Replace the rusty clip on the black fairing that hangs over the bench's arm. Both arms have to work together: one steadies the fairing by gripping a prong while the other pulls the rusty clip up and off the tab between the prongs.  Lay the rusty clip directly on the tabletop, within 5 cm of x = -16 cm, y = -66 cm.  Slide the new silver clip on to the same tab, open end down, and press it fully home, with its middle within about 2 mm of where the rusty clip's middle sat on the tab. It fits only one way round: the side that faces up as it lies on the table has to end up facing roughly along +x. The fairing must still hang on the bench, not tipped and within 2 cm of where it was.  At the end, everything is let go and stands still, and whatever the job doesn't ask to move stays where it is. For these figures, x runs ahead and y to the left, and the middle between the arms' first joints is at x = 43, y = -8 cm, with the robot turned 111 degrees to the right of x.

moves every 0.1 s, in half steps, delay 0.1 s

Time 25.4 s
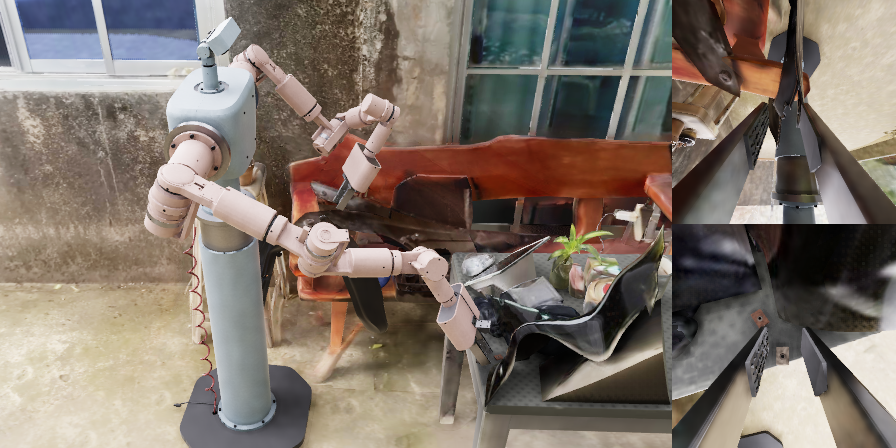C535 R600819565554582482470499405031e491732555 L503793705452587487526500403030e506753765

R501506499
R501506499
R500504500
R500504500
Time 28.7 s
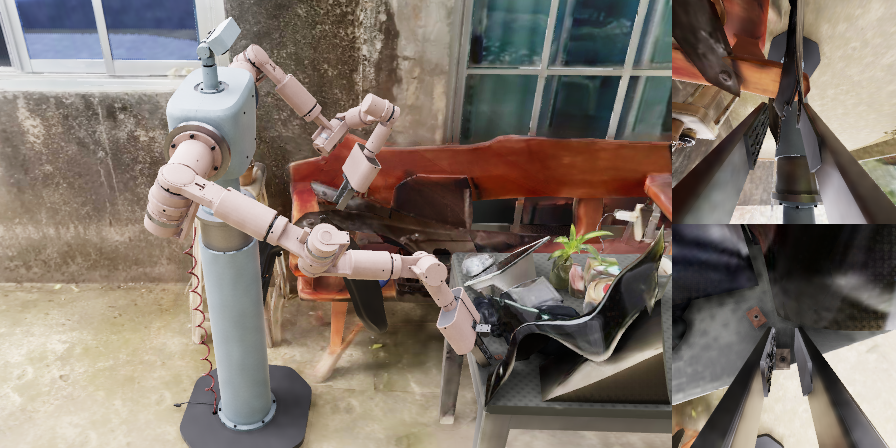C535 R600822565555582482470500405016e491733557 L503793705452587487526500403030e506753765

R499500501500500500495
R500500500500500500495
R500500500500500500495
R500500500500500500495
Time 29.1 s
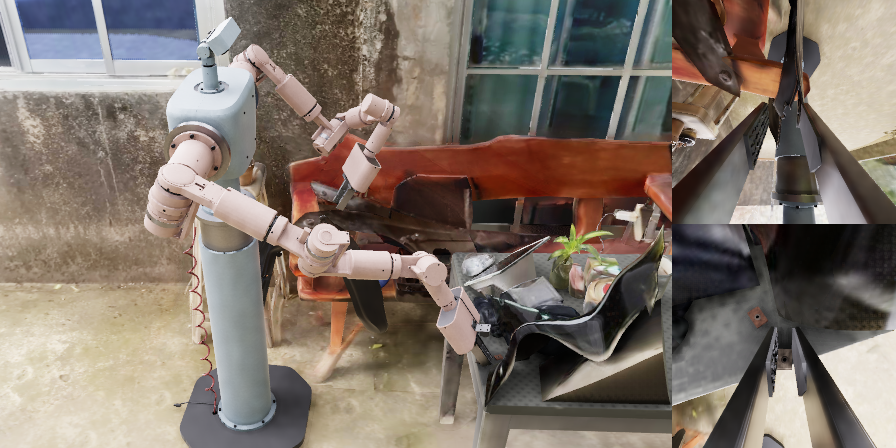C535 R600821565555582482470500405013e491733557 L503793705452587487526500403030e506753765

R500500500500500500495
R499492501500500500508
R497484500
R479454501500492500500
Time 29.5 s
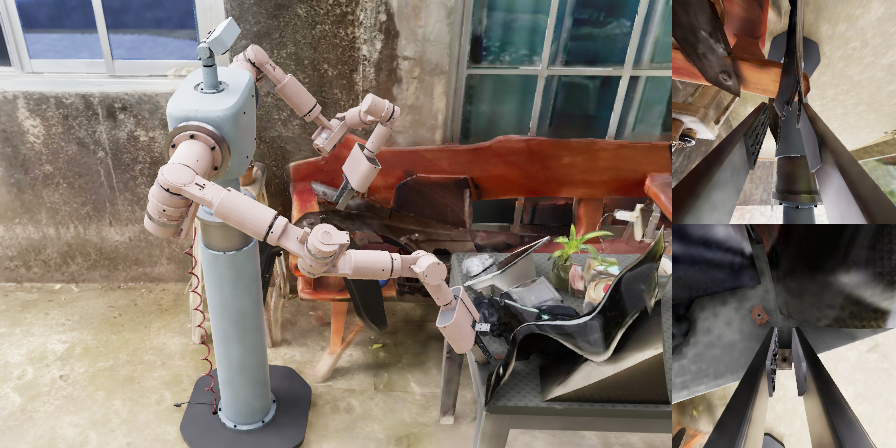C535 R599821566555582483470500405013e490732552 L503793705452587487526500403030e506753765

R460428502500486500500
R441418496499476499500
R425418497499470499500
R414426494500468500500
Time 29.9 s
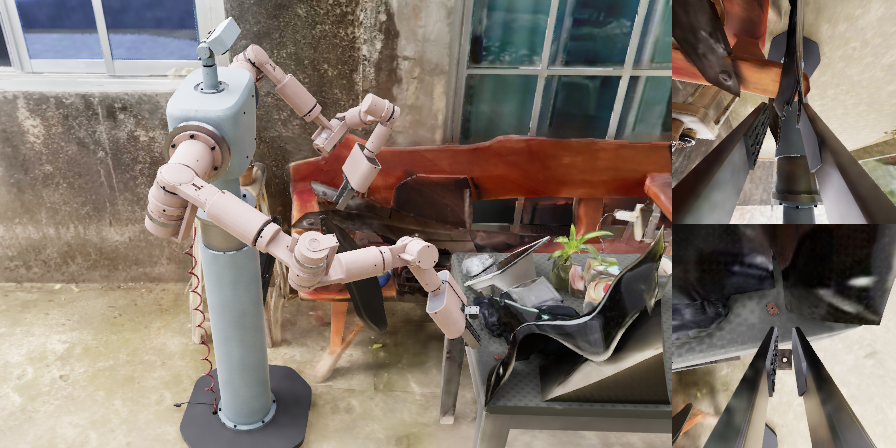C535 R588805568557582492486501401013e484727535 L503793705452587487526500403030e506753765

R410432498500466500500
R446462493500482500500
R485488490
hold
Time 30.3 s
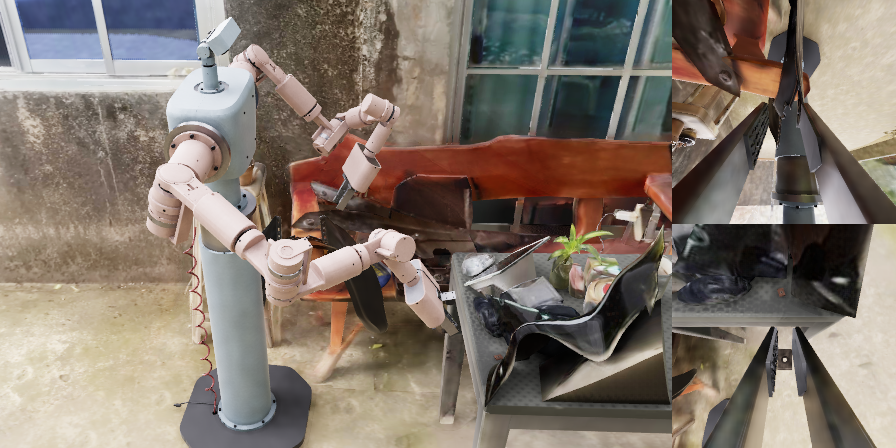C535 R576796568557582501500501400013e476722521 L503793705452587487526500403030e506753765

hold
hold
R501500504e503500503
R508502517503500497500e503506506
R515506533509498495500e503514509
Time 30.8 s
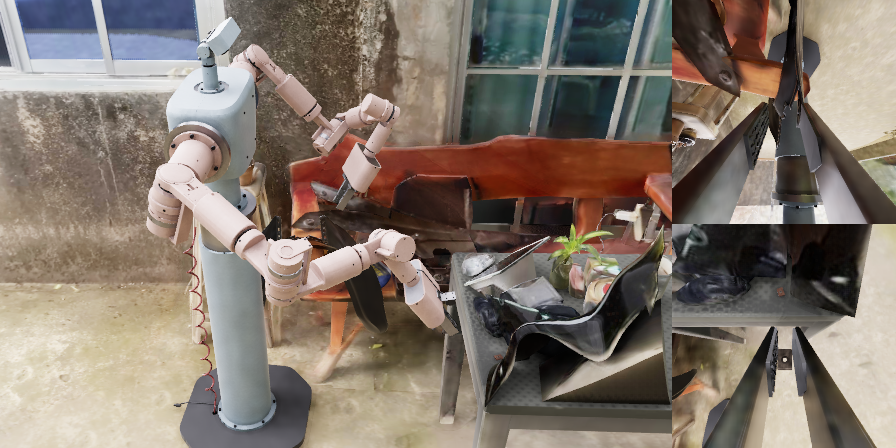C535 R577797570558581502500502400013e477724521 L503793705452587487526500403030e506753765

R522508551514498492500e504520513
R527510566519498490500e505526517
R530510577523496489500e505532520
R534510590529498486500e504540524
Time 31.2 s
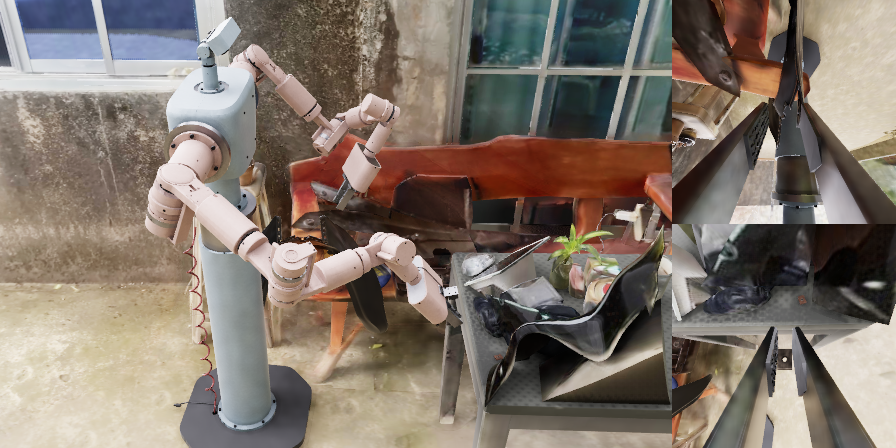C535 R582798581563576512503514401013e478728524 L503793705452587487526500403030e506753765

R533508598533498485500e504546530
R530504607536498485500e502550534
R530500610538500485500e501554538
R527496612541500482500e498556541
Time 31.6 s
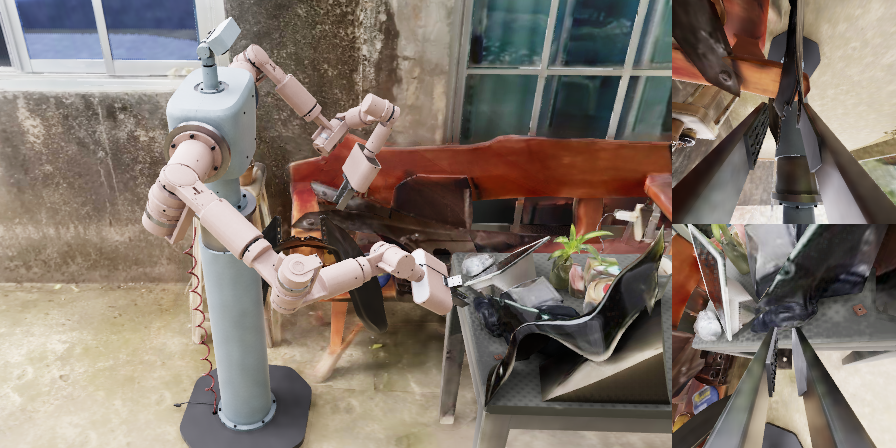C535 R591798606573560533507542410013e478739532 L503793705452587487526500403030e506753765

R523490608544502483500e493558542
R519486604546504484500e489562546
R515480594548504484500e486564549
R508476584550506483500e479564551
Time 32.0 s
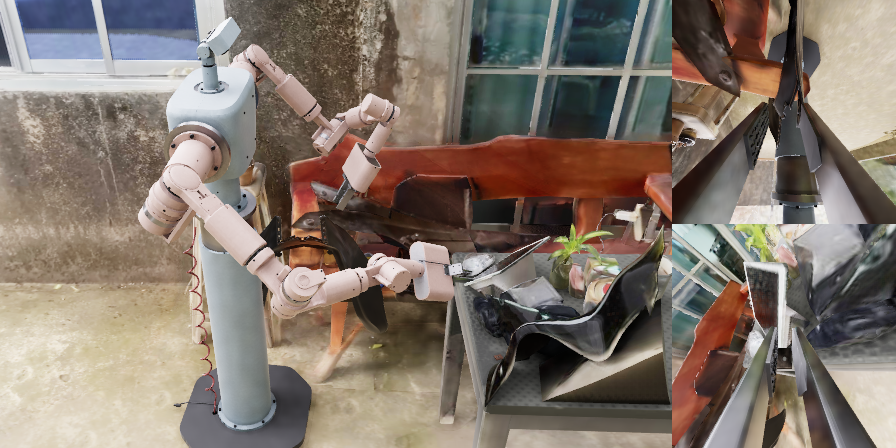C535 R595794624579539547512565425013e476749540 L503793705452587487526500403030e506753765

R504474568551510484500e476564550
R497474558548510484500e472564555
R492474541548512484500e469560555
R484474527548514484500e462562556
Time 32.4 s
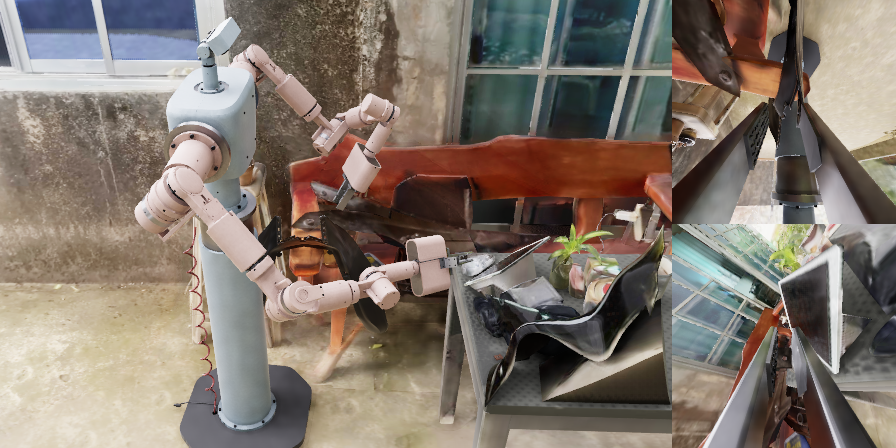C535 R595786636587507548517588457013e470763552 L503793705452587487526500403030e506753765

R477480514546516484500e459558556
R472484499547518485500e458552557
R466488488546518487500e455548554
R459494478540518487500e454544553
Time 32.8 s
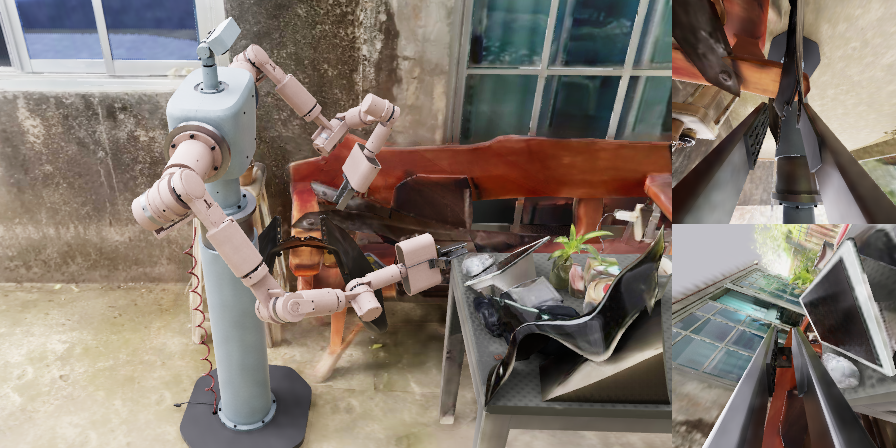C535 R590782635592485537523596482013e463772561 L503793705452587487526500403030e506753765

R454498472537520487500e454538550
R448502466536520488500e455534549
R447506465531518489500e455530546
R447508462529518489500e458526543
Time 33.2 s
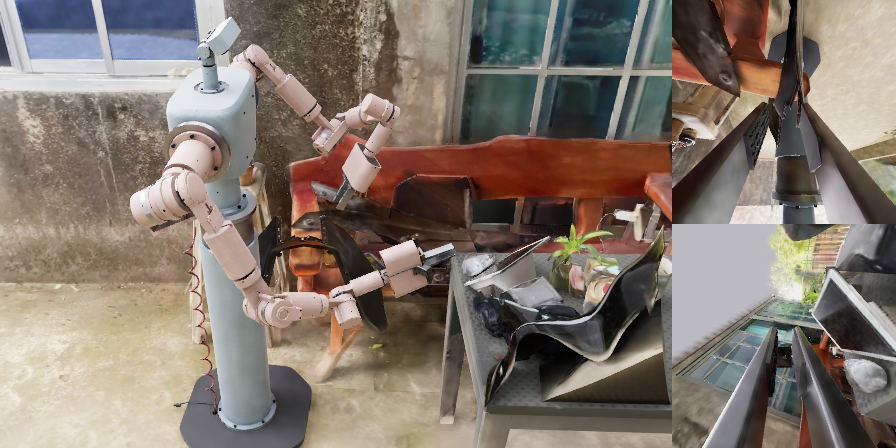C535 R579781627593467516533594505013e453780572 L503793705452587487526500403030e506753765

R446510464524518491500e461520540
R446510466520518492500e464518537
R450512471519516493500e468514533
R455512476516512493500e474510528
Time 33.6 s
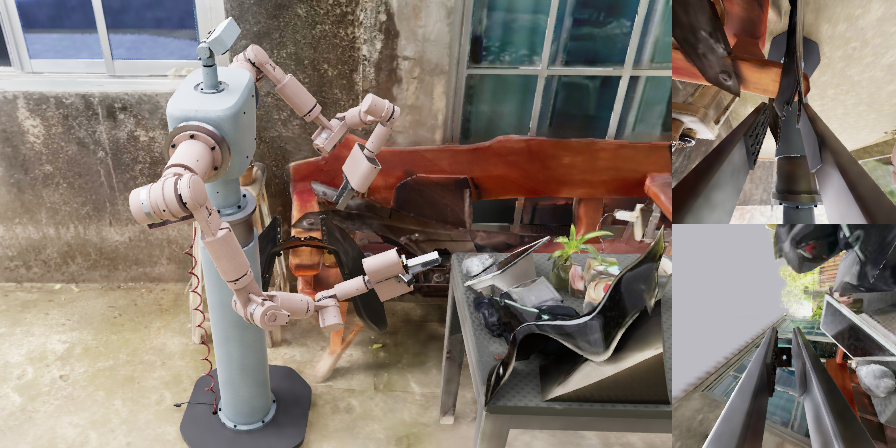C535 R570782621592460501539591513013e447783578 L503793705452587487526500403030e506753765

R462508481511510495500e478508521
R473506487507508496500e484506512
R485504493e490504507
R494502497e494502500
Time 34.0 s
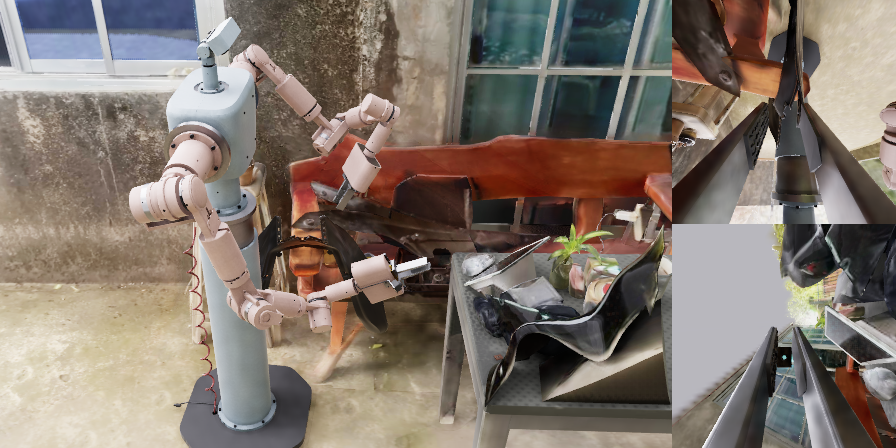C535 R564784618590458494543589516013e444785582 L503793705452587487526500403030e506753765

hold
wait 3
L503498497e501498499
L506498492499494504500e501498499
L513496482497484508500e500498500
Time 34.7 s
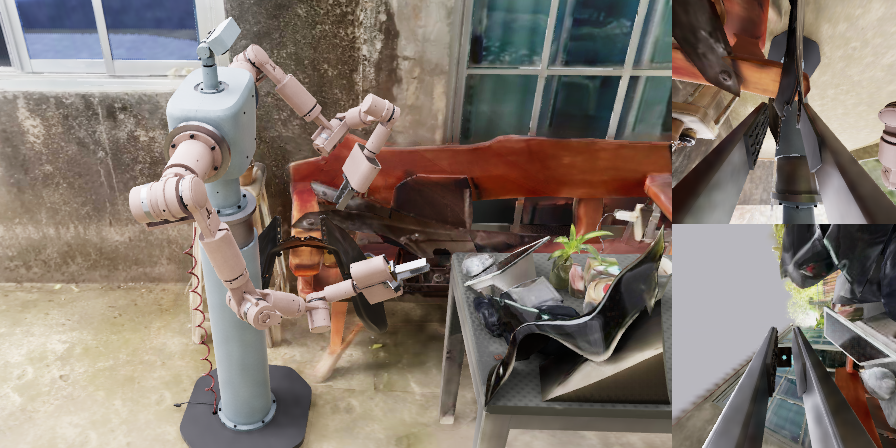C535 R564784618591458494542589516013e443785582 L503793704451586486527500404030e506753765

L520492472494476511500e500498500
L528488465491470514500e500498500
L535486458490466518500e500498500
L545482451487458524500e501496499
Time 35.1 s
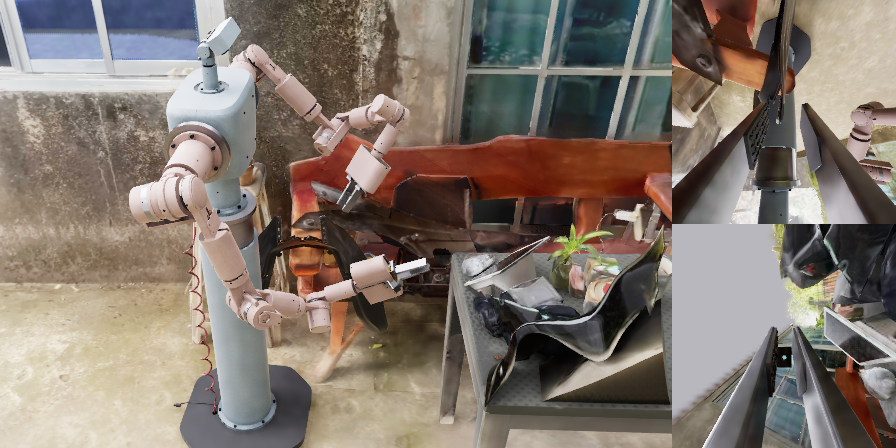C535 R564784618591458494542589516013e443785582 L510791696446578467551499414030e506752765

L553476446485452528500e500496500
L563472445482448531500e501496499
L575470445481446535500e500496497
L587468447479442539500e501496496
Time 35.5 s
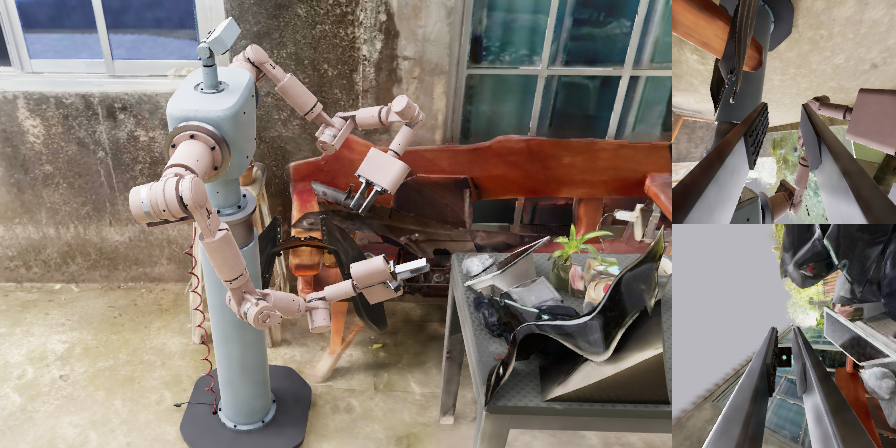C535 R564784618591458494542589516013e443785582 L524785684448559438579506439030e506752764

L596466452478440543500e500496497
L604468458475438549500e500496494
L611472465475438555500e500496494
L612476473473440559500e500494492
